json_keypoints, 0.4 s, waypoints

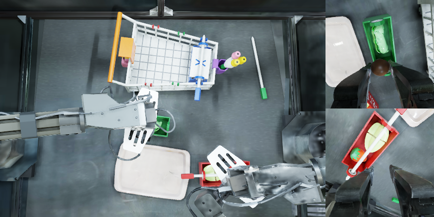R -64 -174 141, 0 0 -100, 76 65 0, 23. L 55 38 129, 0 1 -100, 96 -28 0, 26. Camera 0 1 862, 14 -1 -99, 0 -100 1
{"right": {"points": [-63.4, -174.3, 261.0, -79.9, -188.3, 141.0, -47.2, -160.2, 141.0]}, "left": {"points": [54.7, 37.4, 248.5, 77.1, 31.7, 128.6, 33.1, 44.5, 128.5]}}

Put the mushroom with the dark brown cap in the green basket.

{"right": {"points": [-63.3, -174.5, 261.0, -80.1, -188.5, 141.0, -47.0, -160.0, 141.0]}, "left": {"points": [50.6, -1.3, 218.0, 70.7, -4.5, 98.0, 31.3, 5.9, 98.0]}}
